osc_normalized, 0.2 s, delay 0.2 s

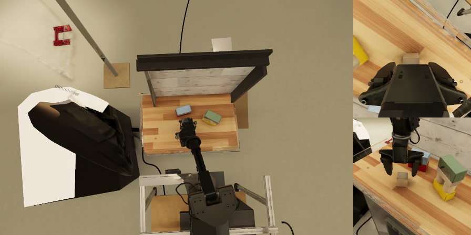R 251 45 54, 0 0 -100, -57 82 0, 51. Camera 172 86 910, 16 -1 -99, -5 -100 0

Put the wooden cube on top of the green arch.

[0.005, -0.001, -0.076, 0.000, 0.000, 0.000, -0.97]
